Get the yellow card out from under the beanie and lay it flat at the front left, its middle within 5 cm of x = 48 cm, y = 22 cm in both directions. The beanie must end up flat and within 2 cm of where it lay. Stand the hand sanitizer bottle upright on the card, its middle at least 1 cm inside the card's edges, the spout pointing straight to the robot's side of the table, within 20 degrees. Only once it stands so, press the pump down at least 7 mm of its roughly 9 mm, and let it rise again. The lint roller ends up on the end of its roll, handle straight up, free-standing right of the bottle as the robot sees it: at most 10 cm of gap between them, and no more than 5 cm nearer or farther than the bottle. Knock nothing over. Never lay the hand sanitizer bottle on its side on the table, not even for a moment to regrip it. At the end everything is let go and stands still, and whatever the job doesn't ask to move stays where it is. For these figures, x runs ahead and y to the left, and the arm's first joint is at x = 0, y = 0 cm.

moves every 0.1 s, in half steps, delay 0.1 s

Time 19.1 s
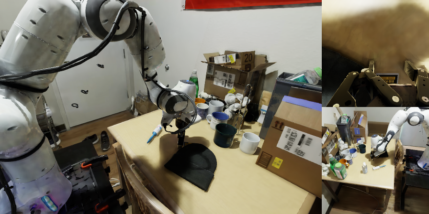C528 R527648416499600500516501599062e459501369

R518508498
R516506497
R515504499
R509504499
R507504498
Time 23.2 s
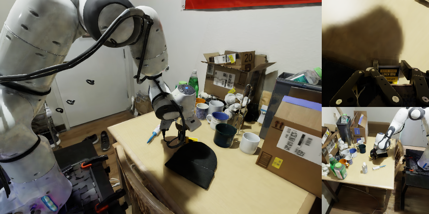C528 R527644424504595529515470594047e464498356

R448424536492460493490
R444410520488452493490
R431412509486446493490
R419420500483444494490
R401438498483444494490
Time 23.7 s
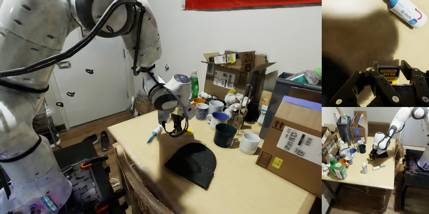C528 R520635431500596526487474596047e458494358

R390452498483444494490
R382464497484444492490
R379470498482444491490
R409472492486460493490
R411472493486460493490
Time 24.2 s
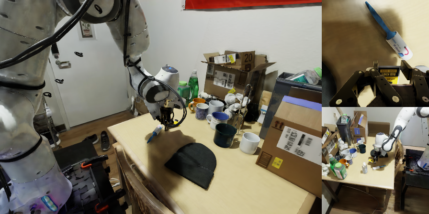C528 R501632434496598518454482587047e450488359

R409472492486456493490
R428472488488464493490
R420472492488462493490
R413472493486456491490
R429472491488464491490
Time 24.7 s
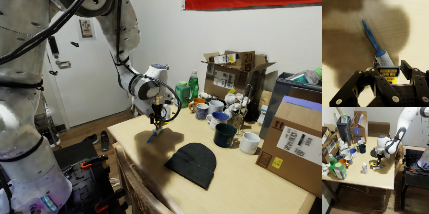C528 R488632435495599512434488575047e445485361

R420472492486462491490
R414472492486456491490
R431472490488464491490
R424478491486462491490
R419486489486458491490
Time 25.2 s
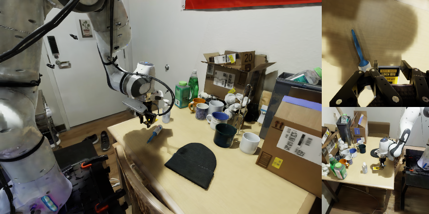C528 R476632437496600507420493560047e441484363

R434486488488466491490
R447506489490474492490
R467522486492480493490
R478532485492486493490
R484538490496490494490
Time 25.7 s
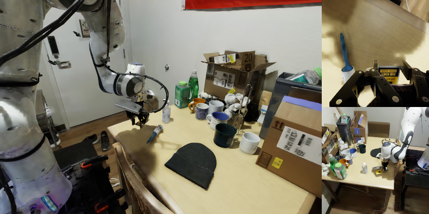C528 R467636436497600501411497545047e440484365

R488536498498496493490
R493528502500498494490
R496520505
R497512508
R499504508
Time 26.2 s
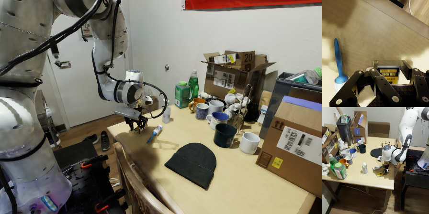C528 R465644435497600500410498543047e442488369

R501504509
R501504509
R499506508
R499504508
R499498508
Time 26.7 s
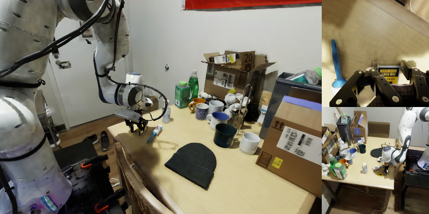C528 R466647435498600500410498543047e444489371

R499494508
R499490508
R499488508
R499488508
R499488508
R499488508
R499488508
R498490506
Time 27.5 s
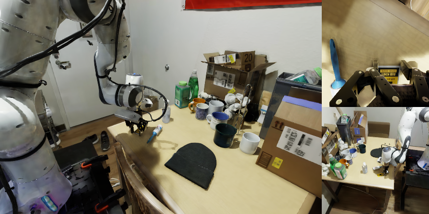C528 R466647436499600500410499543047e444490372

R499490502
R500490500
R501490496
R501492496
R501492496
R501492496
R501492496
R501492496
R501492496
R499492497
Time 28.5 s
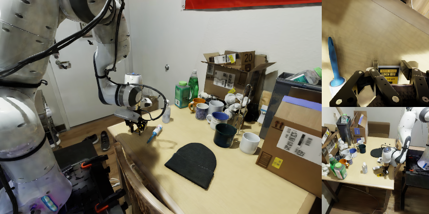C528 R466647436500600500410499543047e443490372

R500492496
R498496495
R496498494
R496498492
R496498492
R496498492497500501515
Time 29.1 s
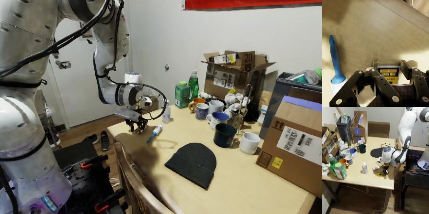C528 R466646437500600501410500543047e443490372

R496498492497500501515
R496500492497500501515
R496500492497500501509
R496500492
R496500492
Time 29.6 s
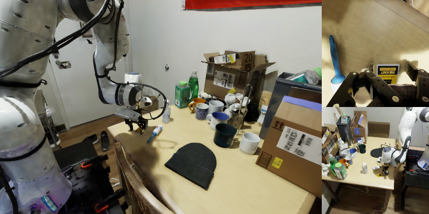C528 R466646437500600501410500543062e443490372

R496500492
R496500492
R496498492
R496498494
R497498497
R499498497
R499470497
R499442497
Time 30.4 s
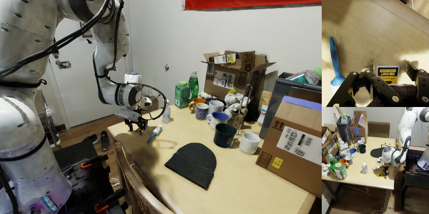C528 R466646436500600500410500543062e442488370

R514412484505500498500
R530390471510500497500
R552410447512498496500
R561436433513496494500
R559464432513496494500
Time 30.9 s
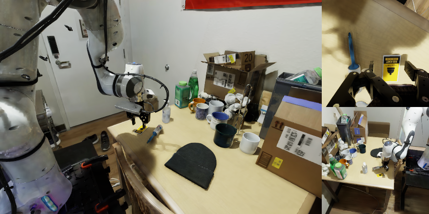C528 R474631430504600505411501545062e437481361

R541484453512496496500
R531496467511496498500
R527500480511496498500
R526502486511496498500
R528502489511496498500
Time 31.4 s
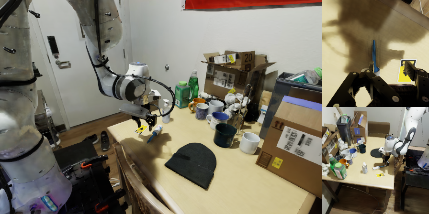C528 R481630423506599509411501545062e436479356

R524502492509496499500
R521502495509496499500
R518502498509496499500
R517502500509496499500
R517504500509496499500
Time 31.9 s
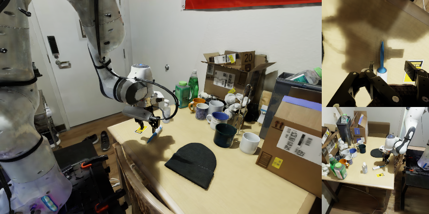C528 R484630420507599511411501545062e437479354

R516504502508496501500
R511504504506496500500
R508504507506496500500
R505504510506496500500
R504504512506498500500
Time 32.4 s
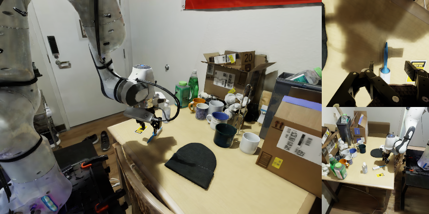C528 R486630419507599512410501544062e437479354

R504504512506498500500
R505506510506498500500
R503506510506498500500
R503506510506498500500
R505506510506498500500
R505504510506498500500
R505504510506498500500
R505504510506498500500
R505504510506498500500
R507524515506496500478
R508544518506494502478
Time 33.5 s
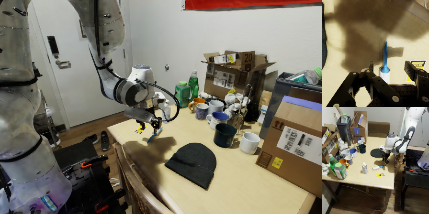C528 R486630419507599513410501544059e439480354

R508544514504496501481
R512550515502494501491
R515550518503494499500
R514546520
R514544520
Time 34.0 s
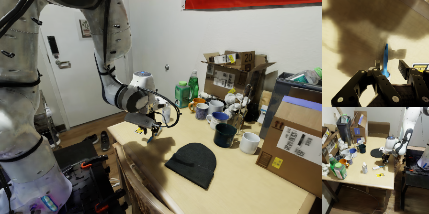C528 R486637420506599516410499543040e444483357

R513536517
R513530516
R513526516
R512526513
R512526513
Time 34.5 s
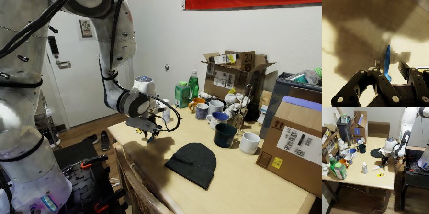C528 R487642421506599516409499541040e448487360

R510526512
R508520512
R508514512
R508510512
R509508510
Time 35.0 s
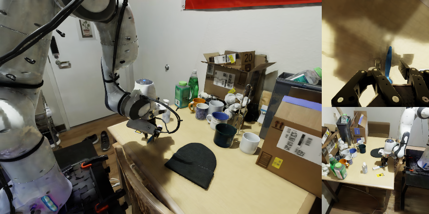C528 R487644422506599516409499541040e449488362

R509506510
R508508507
R508508507
R508508507
R508506507
R507506509
R505506508
R506506507
R504506506
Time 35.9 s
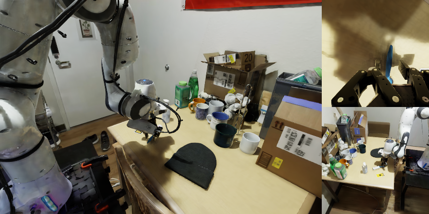C528 R487645422506599516409499541040e449488362

R505506504
R505504504
R504504506
R504504506
R504504506
R504504506
R505504504
R505504504
R503504503
R501502503
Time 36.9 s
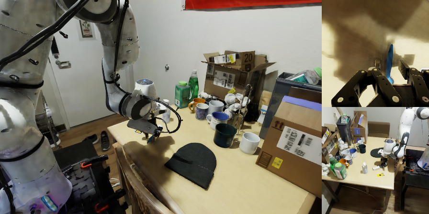C528 R488645423506599516409499542040e449489363

hold
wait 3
R502502501500500500460
R502502501500500500460
R502502501500500500463
R502500501500500500472
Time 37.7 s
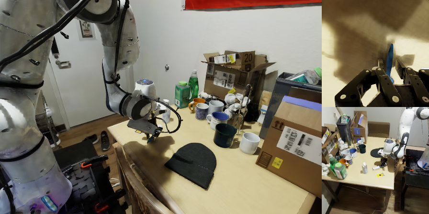C528 R488645423506599516409499542018e449489363

R500500500500500500481
R500500500500500500490
R500500500500500500490
R500500500500500500490
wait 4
R500470500497504508490
R500440500495508513490
R499416497491516524490
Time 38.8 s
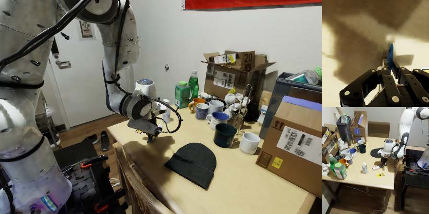C528 R487644424504599515410497543010e449488361

R500400494486522531490
R497400490484524537490
R492408493483524541490
R487422495484524543490
R485432501485524546490
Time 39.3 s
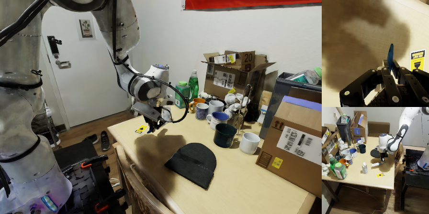C528 R489629423486599506421485560010e447483353

R484442503487526546490
R483448506487528546490
R483458513488530549490
R484464515488532549490
R485470518488532549490
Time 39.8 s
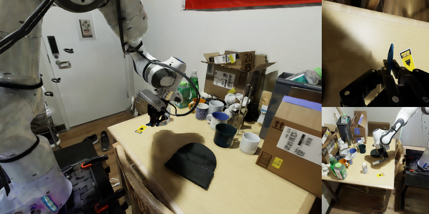C528 R488620422460592500441474576010e450486352

R489474517488532549490
R489474519490532552490
R491474520490532552490
R491474520490532552490
R492474523490532550490
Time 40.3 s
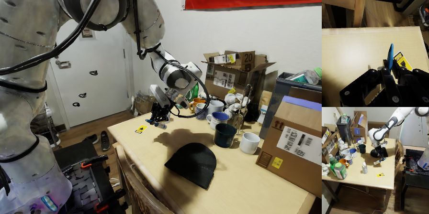C528 R487618422439580501463470588010e459492353

R491472524490534550490
R491472524490534550490
R492470523492534550490
R494470523492532550490
R494468523492532550490
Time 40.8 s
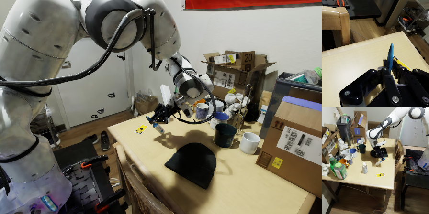C528 R486616423422562509490474596010e468502353

R495468524492532550490
R497468525492534550490
R498466523492534550490
R501466522492534550490
R501464522492534550490
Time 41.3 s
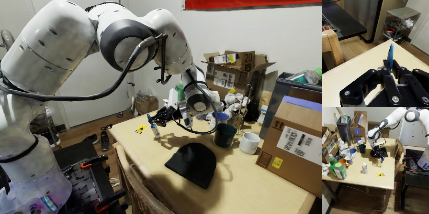C528 R486615424411541521516485598010e475511351

R502466522492534550490
R502468522492534550490
R504478518498526540490
R505486517502518529490
R505486517506512519490
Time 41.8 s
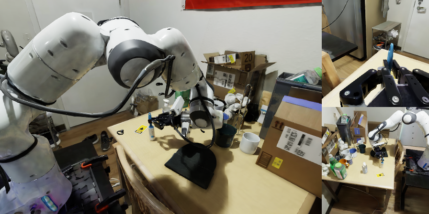C528 R485617425409523534535499594010e479518349

R505484517505508515490
R505484517507506511490
R503490514507504509490
R503496514508504507490
R503496514508504507490
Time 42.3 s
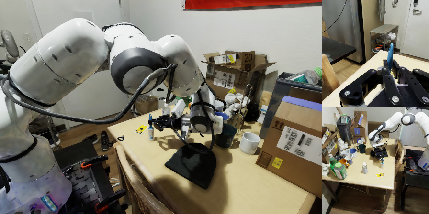C528 R486618426409520535536501593010e480521348

R501496515508504507490
R501496515506504507490
R501496515507504505490
R501496515507504505490
R501496515507504505490
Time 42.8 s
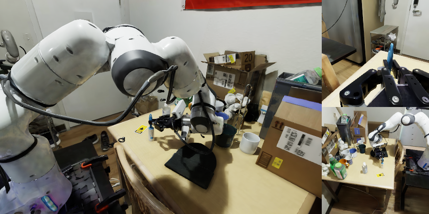C528 R486618426408518536537501593010e481522348

R501496515507504505490
R501496515507504505490
R501496515507504505490
R499496515507504505490
R500496511506504502490
R502498507
R502498505
R503498503
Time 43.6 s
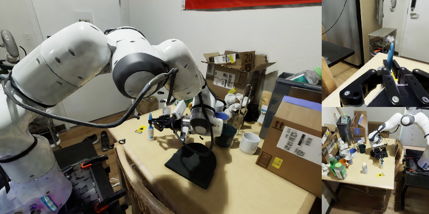C528 R486618427409516537538501593010e481523348

R503498503
R503498503
R503498503
R503498503
hold
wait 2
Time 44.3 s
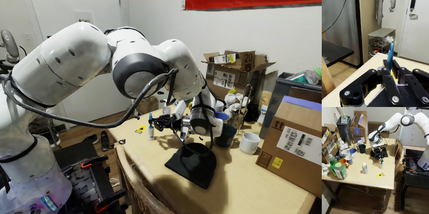C528 R486618428409516538539499592010e481523349

hold
hold
hold
hold
R501498498500500500540
R501498498500500500540
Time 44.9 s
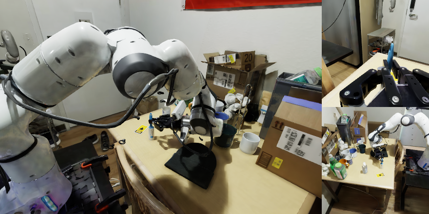C528 R486618428409516538539499592011e481523349

R499496497500500500540
R497494497499498502540
R497494497499498502540
R497494497499498502540
R497494497499498502538
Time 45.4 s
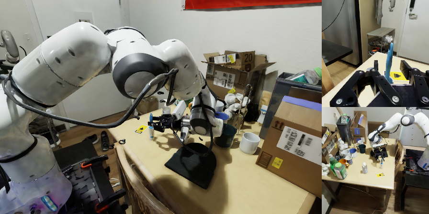C528 R486618428409517539539498592055e481523349

R497494497499498502529
R497494497499498502521
R497494497499498502512
R497494497
R497494497
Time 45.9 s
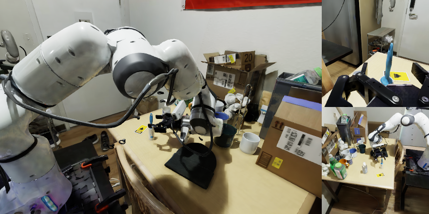C528 R486618428409517538539498592084e481523349

R498494495
R500494496
R500496496
hold
hold
